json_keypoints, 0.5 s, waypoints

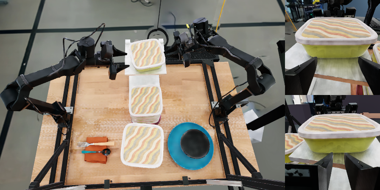R 234 -124 309, -16 95 -26, 99 16 -5, 17. L 200 77 316, 16 -95 -28, -99 -17 1, 65. Camera -256 16 968, 38 -2 -92, -4 -100 0
{"right": {"points": [253.4, -237.7, 340.6, 215.5, -126.5, 309.9, 252.2, -120.7, 308.1]}, "left": {"points": [180.9, 190.7, 348.8, 157.6, 69.9, 315.9, 241.8, 84.0, 315.1]}}

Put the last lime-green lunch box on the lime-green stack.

{"right": {"points": [254.4, -221.1, 340.8, 215.0, -110.4, 310.0, 251.1, -104.1, 308.3]}, "left": {"points": [180.9, 173.8, 349.7, 159.8, 52.7, 316.5, 243.9, 68.4, 315.7]}}
